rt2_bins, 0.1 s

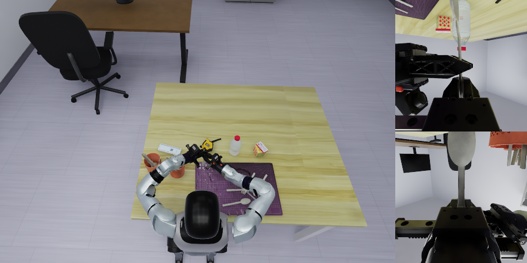R 368 26 196, 62 78 -2, -78 62 -1, 9. L 368 21 219, 58 -75 -31, 79 61 0, 3. Camera -184 20 1184, 57 4 -82, 9 -100 1

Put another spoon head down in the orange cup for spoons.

0 128 128 128 128 128 128 255 128 128 128 128 128 128 255
